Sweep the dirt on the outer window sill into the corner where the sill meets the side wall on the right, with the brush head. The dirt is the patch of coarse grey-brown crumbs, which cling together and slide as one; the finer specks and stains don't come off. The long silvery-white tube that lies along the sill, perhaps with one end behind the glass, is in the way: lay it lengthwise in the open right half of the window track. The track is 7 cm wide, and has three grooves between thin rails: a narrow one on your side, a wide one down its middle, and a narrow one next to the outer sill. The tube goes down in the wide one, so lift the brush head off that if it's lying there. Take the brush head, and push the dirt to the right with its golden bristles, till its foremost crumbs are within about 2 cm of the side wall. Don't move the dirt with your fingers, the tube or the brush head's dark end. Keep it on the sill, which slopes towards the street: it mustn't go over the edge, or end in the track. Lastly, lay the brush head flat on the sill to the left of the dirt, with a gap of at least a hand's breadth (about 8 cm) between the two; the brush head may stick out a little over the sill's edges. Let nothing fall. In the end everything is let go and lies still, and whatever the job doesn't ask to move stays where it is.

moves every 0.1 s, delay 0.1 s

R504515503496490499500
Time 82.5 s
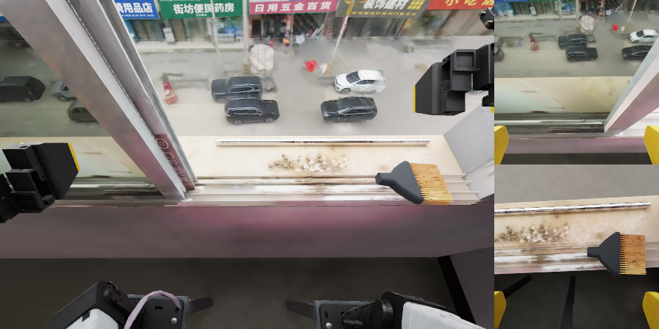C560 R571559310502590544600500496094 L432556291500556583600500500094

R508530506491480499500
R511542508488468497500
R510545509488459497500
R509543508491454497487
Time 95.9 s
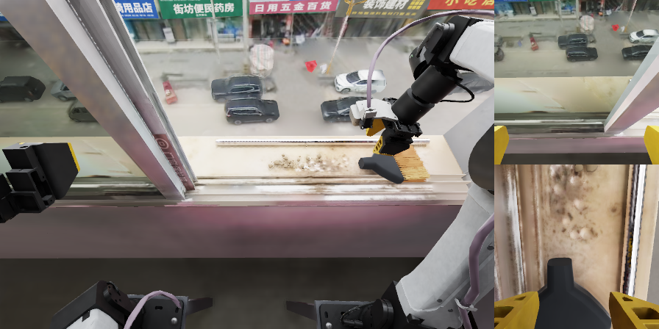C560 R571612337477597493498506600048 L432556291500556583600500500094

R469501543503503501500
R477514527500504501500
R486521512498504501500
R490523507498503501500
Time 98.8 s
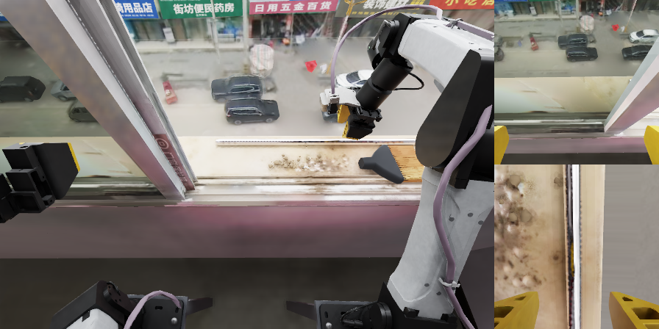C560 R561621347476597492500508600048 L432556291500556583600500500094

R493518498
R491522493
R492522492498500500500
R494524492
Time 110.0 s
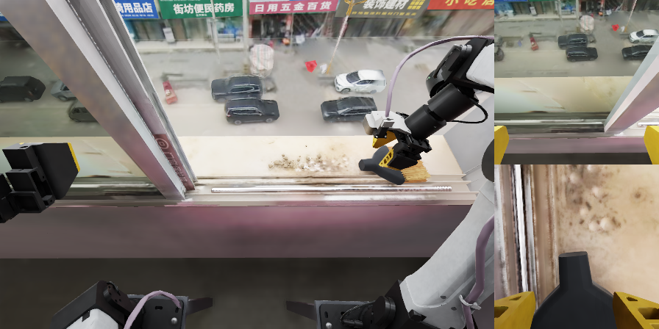C560 R578620326463592488504514599053 L432557291500556583600500500094

R500494508504499501500
R500494508504499501500
R500494508504499501500
R500494508504499501500
R500494508504500501500
R501494508503500501500
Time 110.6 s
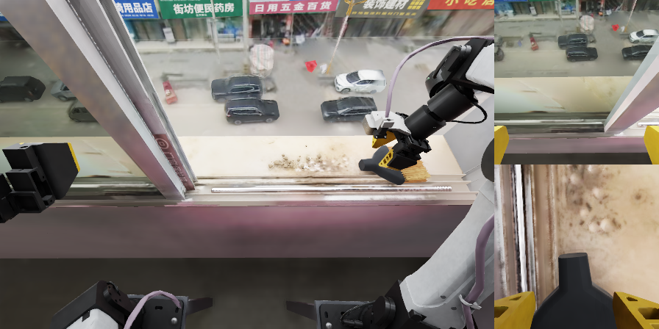C560 R578620326462592489503514599053 L432557291500556583600500500094

R501495506
R501496505
R500498502
R500498502
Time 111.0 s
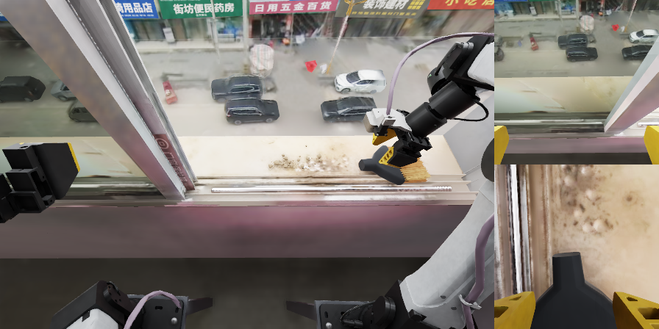C560 R578619328462592490503512599053 L432557291500556583600500500094

R500498502
R500498502
R500498502
R500498502
R500498502
R500498502
R500498502
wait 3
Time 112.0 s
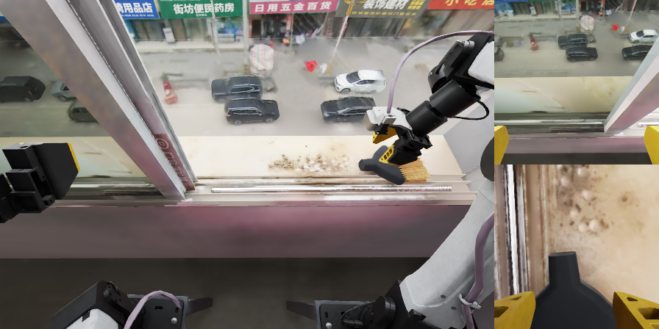C560 R578619328462592491503511599053 L432557291500556583600500500094

hold
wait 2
R495505493500497498500
R491510486501494496500
R489518482500493497500
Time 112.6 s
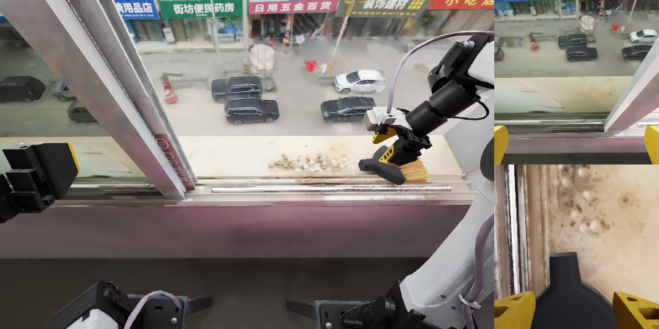C560 R578620328461592491502511599053 L432557291500556583600500500094

R487517483500492497500
R487517489500495498500
R487520489499498499500
R488517491
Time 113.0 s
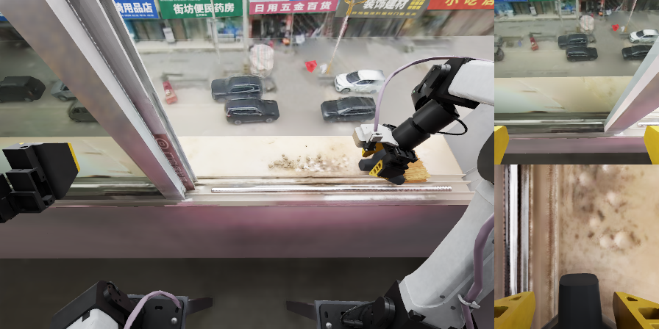C560 R574628324462591487497513599053 L432557291500556583600500500094

R488515492
R490509494
R493505494
R498500499500501500500
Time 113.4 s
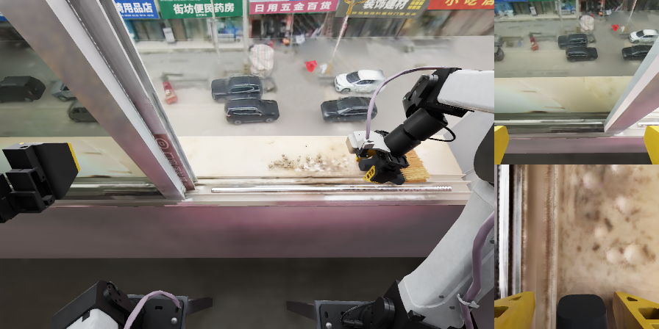C560 R572632323462592487496513599053 L432557291500556583600500500094

R502498503502501500500
R502498504
R502498503
R501498503
R501499502
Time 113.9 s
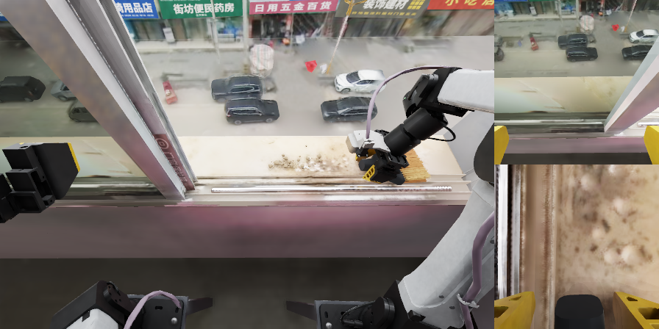C560 R572632323462592488496512599053 L432557291500556583600500500094

R501499502
R501499502
R501499502
R501499502
R501499502
R501499502
R501499502
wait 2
R500499500501500500460
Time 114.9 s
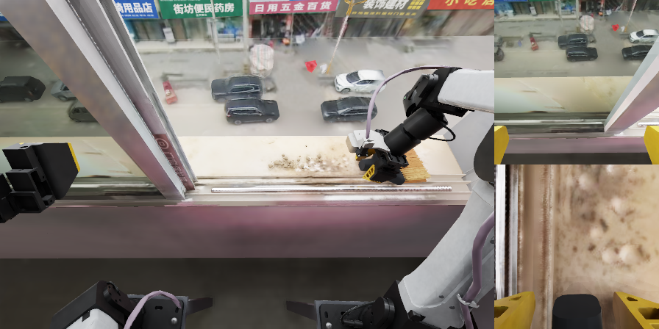C560 R572632324462592488496511599053 L432557291500556583600500500094

R500499500501500500460
R500499500501501500469
R500499499500500499474
R500499498499500499474
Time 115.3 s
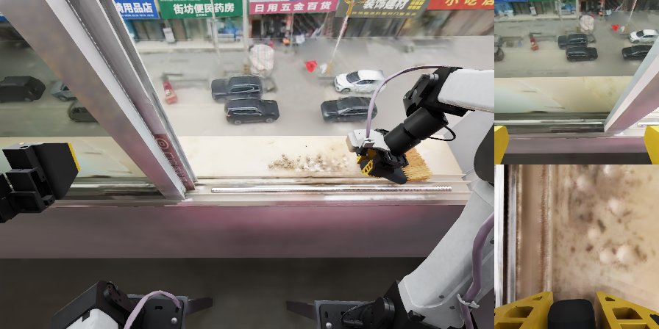C560 R572632324461592489496511599028 L432557291500556583600500500094

R500499498499500499474
hold
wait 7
R506480503503500498490
R510461507506500496490
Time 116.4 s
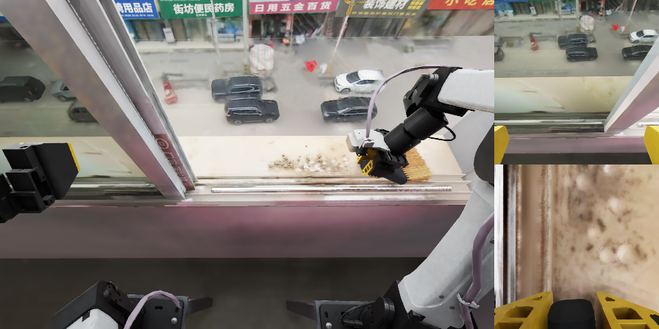C560 R572632324462592488497511599028 L432557291500556583600500500094

R505444509506500497490
R500434511507500498490
R473451510505501501490
R448471508504503503490
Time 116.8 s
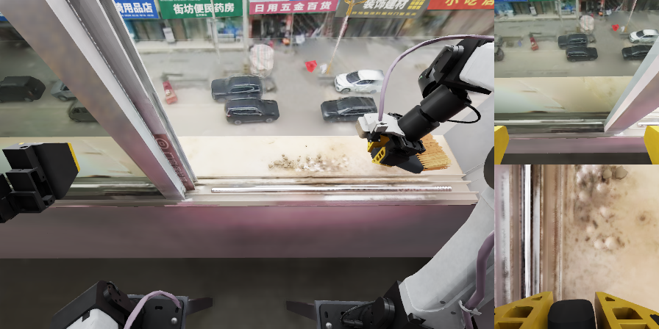C560 R573617325464593491498509600028 L432557291500556583600500500094

R425486508501503504490
R415493506499504505490
R415499504497506505490
R417503503495508505490
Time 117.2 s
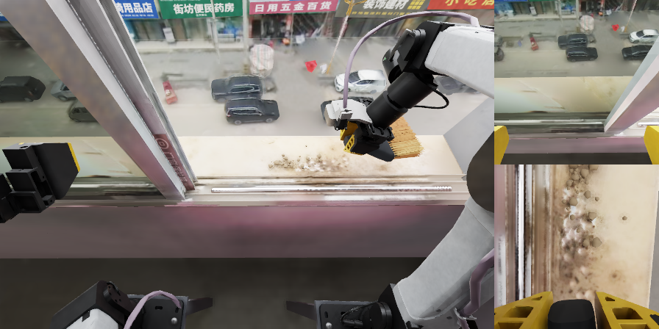C560 R552612329465593493496506600028 L432557291500556583600500500094

R418502505495509504490
R418502507496509504490
R420503510496509502490
R422505512497509501490
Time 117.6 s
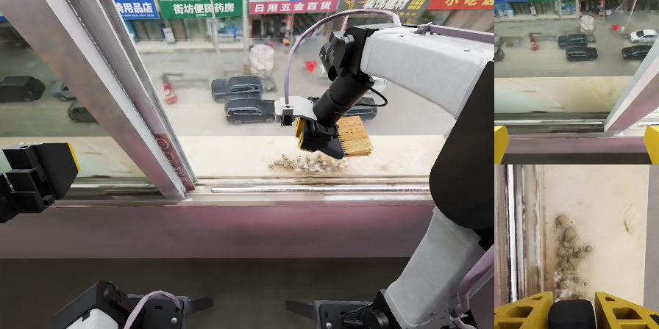C560 R526612332464593495500505600028 L432557291500556583600500500094

R422508510496509501490
R422508509496509500490
R423508508496508500490
R423509507496508500490
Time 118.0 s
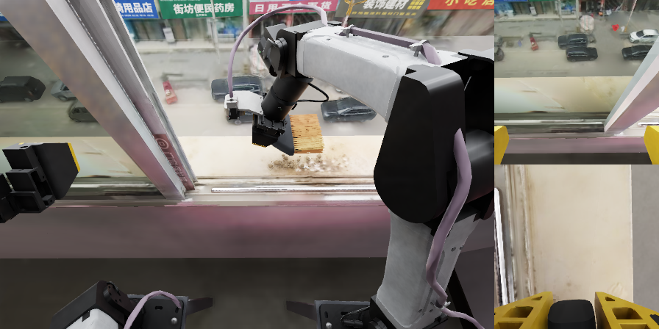C560 R500613335463593496505506600028 L432557291500556583600500500094

R425511507496508500490
R426513506496507499490
R446530501495506498490
R465547497495505498490
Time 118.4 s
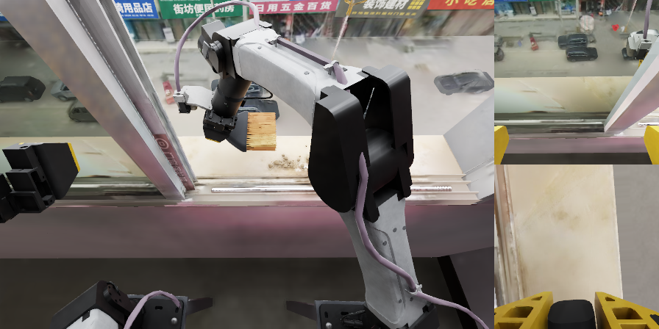C560 R475614339462593498509506599028 L432557291500556583600500500094

R486551495495504498490
R496547495496503498490
R501541490495501497490
R501536490494499498490
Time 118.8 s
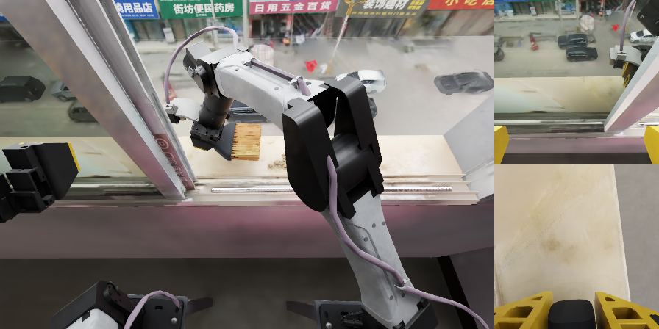C560 R469625340462592500514506599028 L432557291500556583600500500094

R501529490495499499490
R500524491495498499490
R501520490495498499514
R500516491495498499500
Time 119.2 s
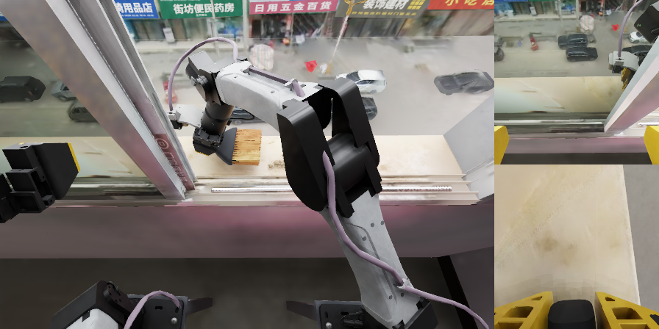C560 R469629339462593499514507599028 L432557291500556583600500500094

R500516491495498499500
R500516492496498499488
R500516492496498499488
R500516491495498499494
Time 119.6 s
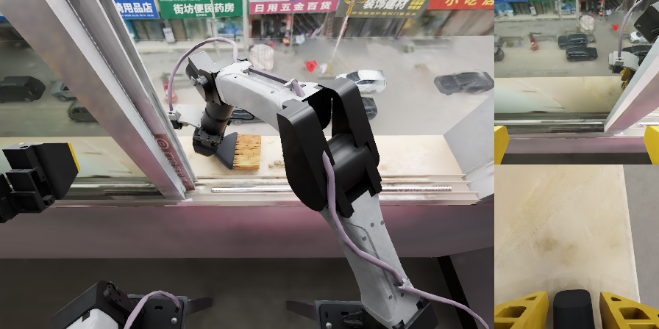C560 R469629339463593499514507599029 L432557291500556583600500500094

R500500500500500500500
hold
hold
hold
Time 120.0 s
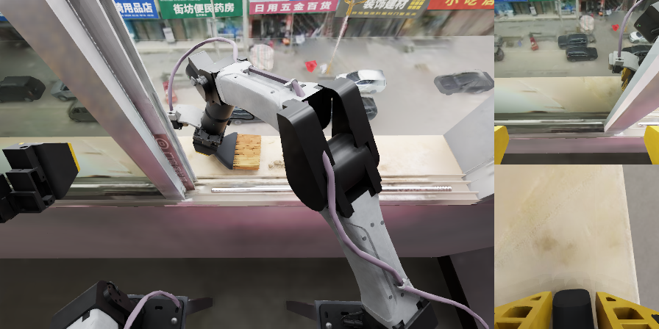C560 R470629339463593499515506599029 L432557291500556583600500500094

hold
R498516490495498500500
R497532481490496500500
R497531481491496500500
R498530483491496499500
R499517490495498499500
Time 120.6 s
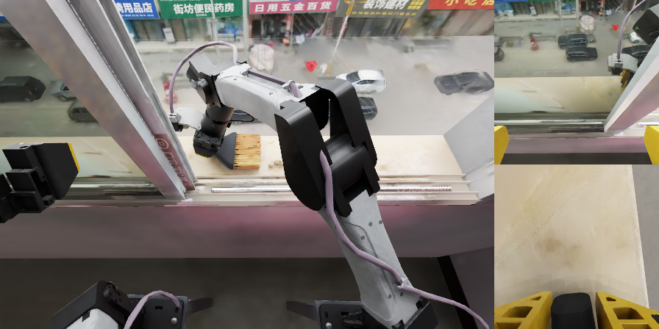C560 R469631338462593497514509599029 L432557291500556583600500500094

R499507495498499499500
R499507495
R499507495
R499507495
R499508495
R499508495
R499507495
R499507495
R499508495
R499508495
R499507495
R499507495
R499507495
R499507495
R509501495499499501500
R519496495
R530495494
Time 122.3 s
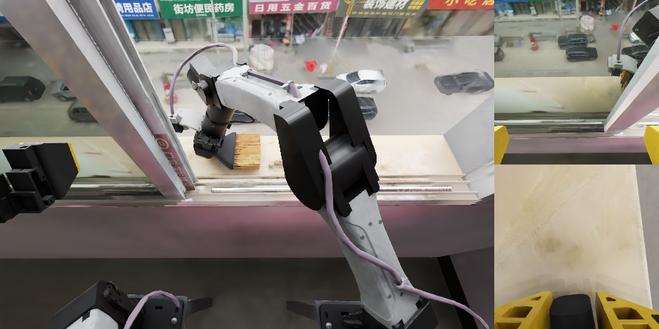C560 R470631338462592497514509599029 L432557291500556583600500500094

R537494496
R539495500
R538494502501499502500
R537494501502499502500
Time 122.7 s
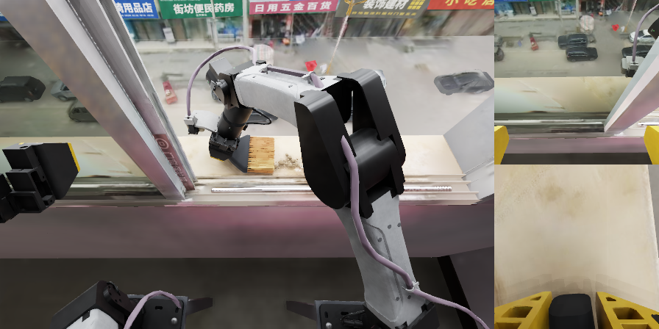C560 R482632337463593495515512598029 L432557291500556583600500500094

R537494501502498502500
R536493501502498502500
R536493501502497502500
R535493500502497503500
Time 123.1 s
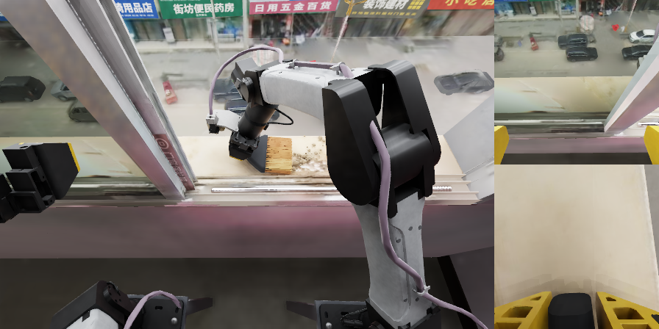C560 R494632337463593495516512598029 L432557291500556583600500500094

R535493499502497503500
R536493498502497502500
R535493497502496502500
R535493497502496502500
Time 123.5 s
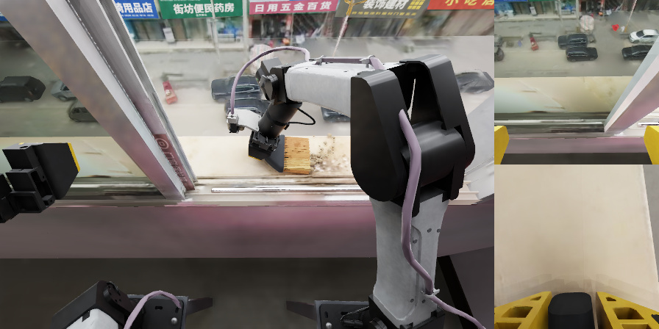C560 R504632337463593494516512598029 L432557291500556583600500500094

R535493496502496502500
R535493496502496502500
R535494495501496502500
R535494495501496502500
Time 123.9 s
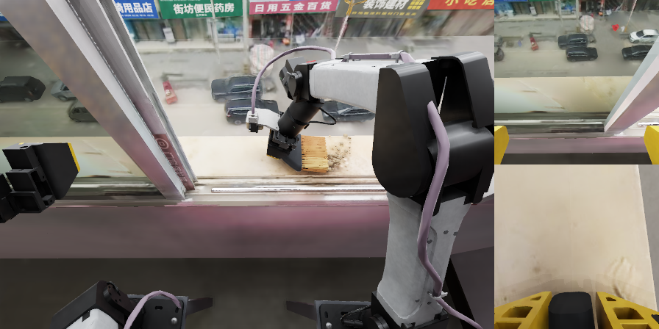C560 R515632338463593495516511598029 L432557291500556583600500500094

R535494495501496503500
R535494494502496502500
R535494494502496502500
R532496494501496502500
